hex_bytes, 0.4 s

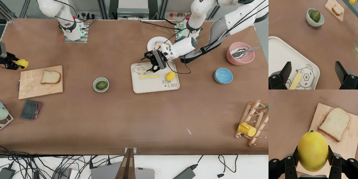R -807 878 495, 41 90 16, 48 -6 -87, 61. L 78 864 482, -80 59 -11, -47 -51 72, 88. Camera 1035, 1 95 33, 100 -1 0

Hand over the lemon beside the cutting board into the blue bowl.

9EA9328CE7C592F841C248D995491F7EA820689000
